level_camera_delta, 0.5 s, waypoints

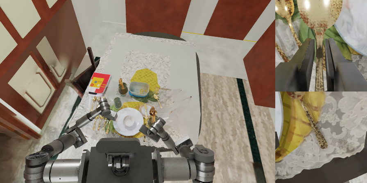R 116 1221 407, -1 97 25, 84 14 -52, 79. L -198 1219 535, 1 100 3, 92 1 -40, 9. Camera 1316, 2 83 55, 100 -3 0

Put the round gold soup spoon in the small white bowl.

R500500500500500501501 L637500485486502506491
